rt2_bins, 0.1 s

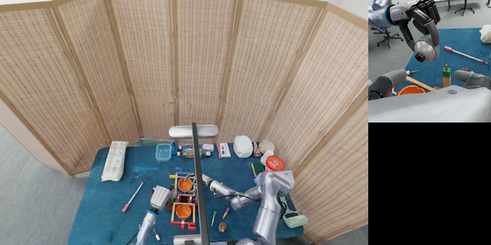R 375 -18 237, -28 92 -28, 96 25 -14, 71, tips -16 85 133, -23 147 135, -28 81 85, -45 83 78, -63 85 73. L 342 77 224, 42 -58 -70, 71 -27 65, 56, tips -2 84 131, 13 136 149, 16 84 79, 34 90 74, 51 88 66. Camera -97 30 1247, 69 -3 -72, -4 -100 0

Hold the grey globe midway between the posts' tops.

0 127 131 127 128 128 128 68 128 128 128 128 128 128 128 128 128 128 128 128 128 128 128 130 125 129 127 126 126 226 128 128 128 128 128 128 128 128 128 128 128 128 128 128 128
